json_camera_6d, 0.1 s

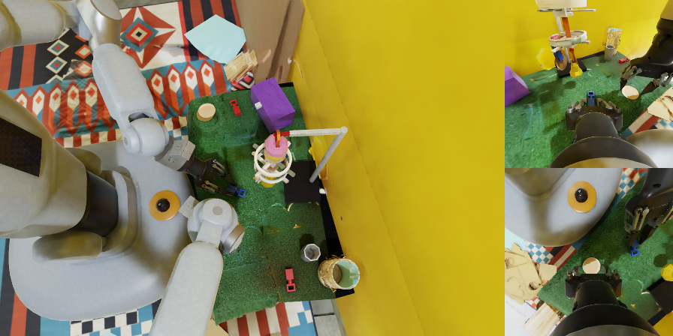R -74 205 818, 0 35 94, 58 -76 28, 69. L -60 64 861, 67 47 58, -35 88 -32, 33. Camera 848, 0 -35 -94
{"right": {"position": [-0.074, 0.205, 0.818], "rotation": [-0.814, -0.544, 0.204, 0.581, -0.764, 0.281], "gripper": 0.069}, "left": {"position": [-0.060, 0.064, 0.861], "rotation": [0.662, -0.011, -0.750, -0.346, 0.883, -0.318], "gripper": 0.033}}

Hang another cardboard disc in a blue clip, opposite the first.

{"right": {"position": [-0.074, 0.206, 0.822], "rotation": [-0.817, -0.540, 0.202, 0.576, -0.768, 0.278], "gripper": 0.067}, "left": {"position": [-0.060, 0.064, 0.861], "rotation": [0.662, -0.011, -0.749, -0.346, 0.883, -0.319], "gripper": 0.036}}
